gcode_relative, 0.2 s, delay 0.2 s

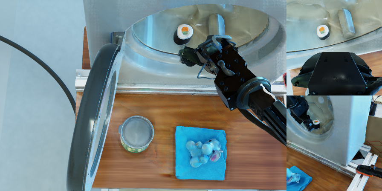R 302 102 168, 43 2 -90, -20 -97 -12, 49. Camera -3 251 829, 33 -7 -94, 2 -100 8

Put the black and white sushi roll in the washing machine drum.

G91 G1 X-5.9 Y-2.2 Z1.2 A0.0 B0.0 C0.0 S49.4
